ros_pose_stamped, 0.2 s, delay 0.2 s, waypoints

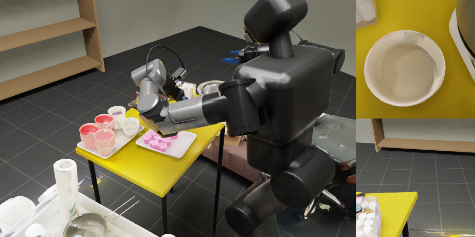R 441 -312 210, 93 26 -26, 26 -96 -3, 101. L 462 -12 79, 6 -67 -74, -99 -11 1, 92. Camera -439 876 843, 59 -58 -56, -70 -72 0
right_pose: {position: {x: 0.4413, y: -0.3123, z: 0.2103}, orientation: {x: -0.788, y: -0.095, z: -0.601, w: 0.093}}
right_gripper: {position: 0.1010}
left_pose: {position: {x: 0.4622, y: -0.0116, z: 0.0791}, orientation: {x: 0.695, y: -0.622, z: 0.265, w: 0.245}}
left_gripper: {position: 0.0923}

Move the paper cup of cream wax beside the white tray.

left_pose: {position: {x: 0.4670, y: -0.0171, z: 0.0789}, orientation: {x: 0.686, y: -0.630, z: 0.268, w: 0.247}}
left_gripper: {position: 0.0924}
